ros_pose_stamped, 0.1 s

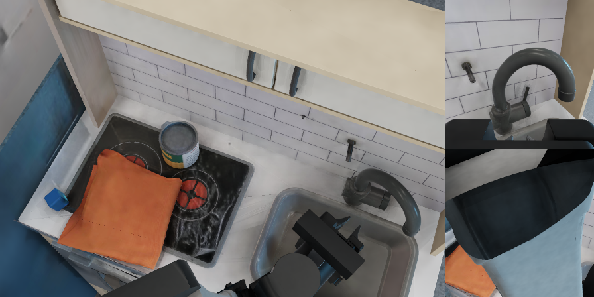R 428 -282 39, 91 -39 -12, -39 -92 -3, 17. Camera 116 -203 845, 40 17 -90, 38 -92 0
pose: {position: {x: 0.4282, y: -0.2820, z: 0.0393}, orientation: {x: 0.733, y: -0.159, z: 0.650, w: 0.122}}
gripper: {position: 0.0169}

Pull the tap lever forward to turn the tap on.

pose: {position: {x: 0.4555, y: -0.3013, z: 0.0739}, orientation: {x: 0.675, y: -0.163, z: 0.704, w: 0.147}}
gripper: {position: 0.0179}
